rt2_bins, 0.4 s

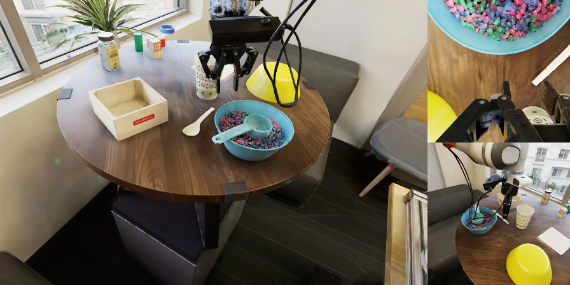R 650 19 80, -9 -4 -100, 72 68 -9, 41. Camera 420 514 387, 33 -66 -67, -85 -52 10

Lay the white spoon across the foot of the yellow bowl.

0 137 140 126 144 128 103 136
